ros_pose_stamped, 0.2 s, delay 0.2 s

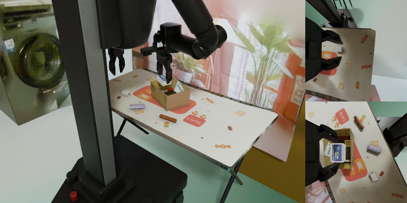R 296 2 131, 8 4 -100, 40 92 6, 79. L 205 292 128, -1 1 -100, 100 8 0, 52. Camera -644 -723 672, 66 57 -50, 65 -76 0
right_pose: {position: {x: 0.2959, y: 0.0024, z: 0.1311}, orientation: {x: 0.204, y: 0.978, z: 0.026, w: 0.034}}
right_gripper: {position: 0.0786}
left_pose: {position: {x: 0.2050, y: 0.2924, z: 0.1276}, orientation: {x: -0.680, y: -0.734, z: 0.000, w: 0.004}}
left_gripper: {position: 0.0519}

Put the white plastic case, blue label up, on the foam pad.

right_pose: {position: {x: 0.2961, y: 0.0063, z: 0.1248}, orientation: {x: 0.194, y: 0.980, z: 0.026, w: 0.034}}
right_gripper: {position: 0.0678}
left_pose: {position: {x: 0.2051, y: 0.2927, z: 0.1275}, orientation: {x: -0.679, y: -0.734, z: 0.000, w: 0.003}}
left_gripper: {position: 0.0523}
